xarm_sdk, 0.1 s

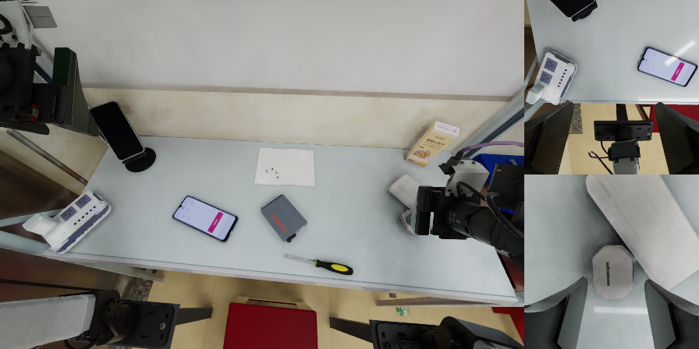R 248 -345 52, 61 0 -79, 2 -100 2, 59. L 273 345 300, 47 -1 -88, -2 -100 1, 86. Camera 50 6 541, 52 6 -85, 7 -100 -3
right.set_servo_cartesian([248.3, -344.8, 52.3, 178.4, -37.7, 2.3])
right.set_gripper_position(578)
left.set_servo_cartesian([273.5, 345.2, 299.7, 179.5, -28.1, -0.7])
left.set_gripper_position(844)

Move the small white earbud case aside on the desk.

right.set_servo_cartesian([240.4, -344.0, 41.3, 176.6, -34.3, 5.4])
right.set_gripper_position(590)
left.set_servo_cartesian([273.4, 345.1, 299.7, 179.4, -28.1, -0.7])
left.set_gripper_position(850)
